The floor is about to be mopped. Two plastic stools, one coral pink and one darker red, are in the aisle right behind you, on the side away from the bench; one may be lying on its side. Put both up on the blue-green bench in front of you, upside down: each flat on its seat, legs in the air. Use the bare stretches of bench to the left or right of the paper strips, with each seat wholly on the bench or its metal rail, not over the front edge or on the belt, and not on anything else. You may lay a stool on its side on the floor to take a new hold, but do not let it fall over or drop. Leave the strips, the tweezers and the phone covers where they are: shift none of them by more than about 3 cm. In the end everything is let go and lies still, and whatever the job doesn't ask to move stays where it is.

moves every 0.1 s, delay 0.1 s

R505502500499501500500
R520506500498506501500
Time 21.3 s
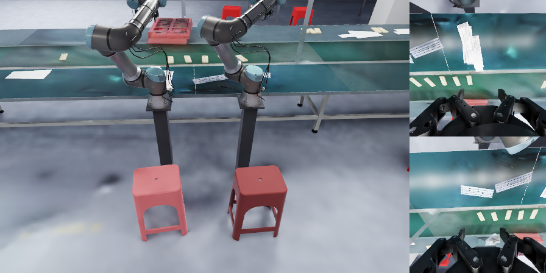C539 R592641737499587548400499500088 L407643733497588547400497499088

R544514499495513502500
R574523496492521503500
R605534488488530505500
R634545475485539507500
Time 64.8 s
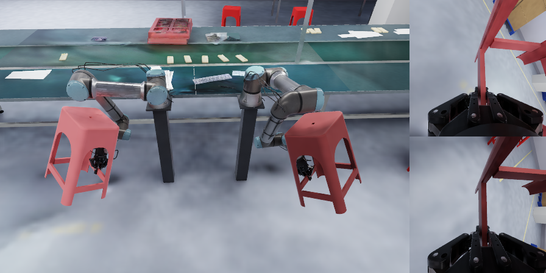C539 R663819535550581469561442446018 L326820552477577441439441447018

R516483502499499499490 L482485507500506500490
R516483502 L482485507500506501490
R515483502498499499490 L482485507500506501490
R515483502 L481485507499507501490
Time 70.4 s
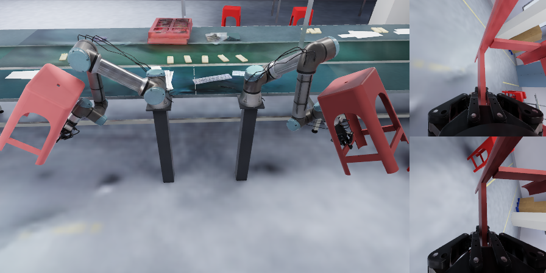C539 R713765546560570461553429454018 L266770577431565469432427499018

R515483502498501498490 L482484510500506504490
R516482502498502498490 L482484510500506504490
R516482503498502498490 L481483510500506504490
R516482503498502498490 L481483510500506504490
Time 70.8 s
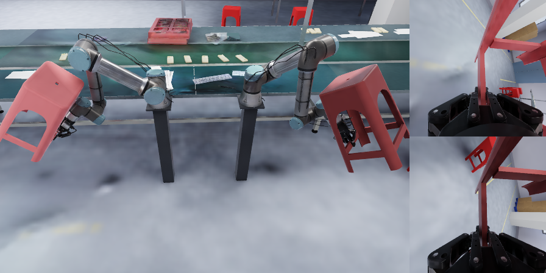C539 R717761547561568460551427455018 L262767579427563472434425502018

R515483502 L482484510500505504490
R515483502 L483485510501505504490
R515483502498501498490 L483484510501505504490
R515483502 L483484511501506504490
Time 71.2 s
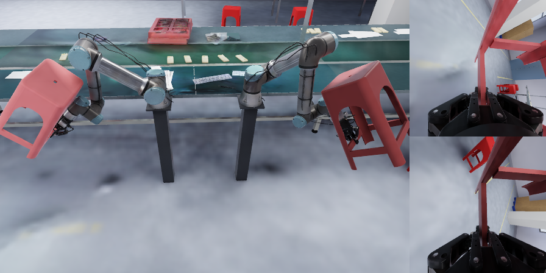C539 R720757548561567458550426455018 L258764581425561476436423505018

R515483502498501498490 L482483511501506504490
R515482502498502498490 L482483511501506504490
R515482502498502498490 L482483510501506504490
R516482502498502498490 L482483510500506504490
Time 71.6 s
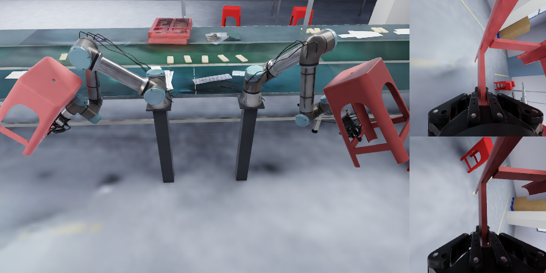C539 R724753549562565457548425455018 L254760584422559480439421507018

R514483502498502498490 L484484510500505504490
R515483502498501498490 L484484510500505504490
R515483502498501498490 L484484510501505504490
R515483503498501498490 L483483511501505505490
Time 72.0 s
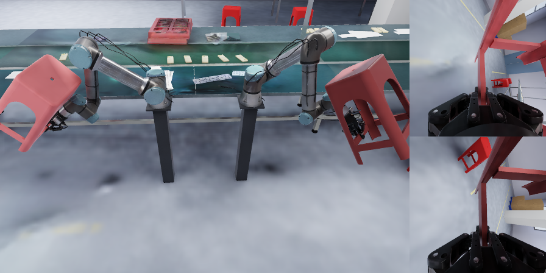C539 R727749550563564455547423456018 L251756586419556483442419509018

R515482503498502498490 L483483512501506505490
R515482503497502498490 L483482512501506505490
R516482502497502498490 L483482512501506505490
R516482502497502498490 L483482512501506505490
